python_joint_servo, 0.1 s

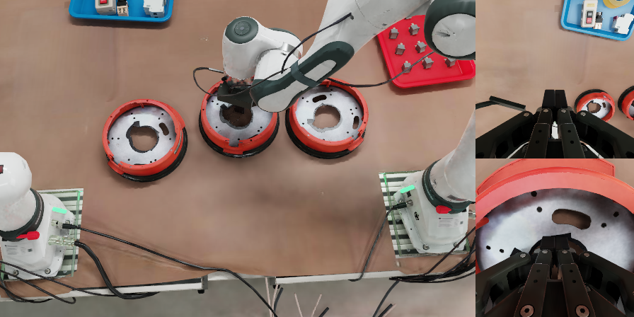R joints 34 29 25 -122 -23 147 97, 294 -32 25, 2 1 -100, -35 -93 -1, 0. L joints 5 3 -6 -88 -1 85 -5, 546 513 446, -8 0 -100, 6 -100 -1, 0. Camera -249 8 1085, 34 -2 -94, -7 -100 0
right.servo_j([0.587, 0.499, 0.428, -2.127, -0.409, 2.558, 1.685])
right.gripper.move(0.000)
left.servo_j([0.094, 0.051, -0.102, -1.532, -0.012, 1.492, -0.084])
left.gripper.move(0.000)

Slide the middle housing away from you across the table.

right.servo_j([0.541, 0.547, 0.429, -2.049, -0.383, 2.514, 1.597])
